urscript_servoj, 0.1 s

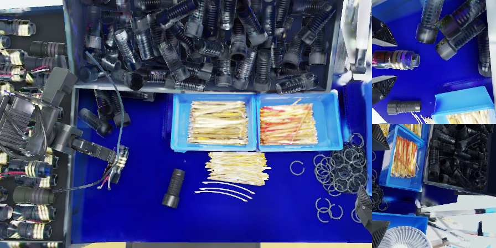R joints 57 -7 -46 -158 -27 42 32, 271 -337 206, 79 21 -57, 24 -97 -2, 103. L joints -48 71 -63 -101 113 69 9, 293 241 71, -13 -49 -86, -24 -83 51, 50. Camera 209 42 975, 18 1 -98, 7 -100 0
servoj([0.9981, -0.1247, -0.8028, -2.7522, -0.4769, 0.7380, 0.5670]) # right
rq_move(0) # right
servoj([-0.8420, 1.2445, -1.0940, -1.7627, 1.9686, 1.2102, 0.1588]) # left
rq_move(132) # left

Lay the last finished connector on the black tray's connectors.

servoj([-0.8328, 1.2337, -1.0991, -1.7580, 1.9521, 1.1941, 0.1540]) # left
rq_move(131) # left
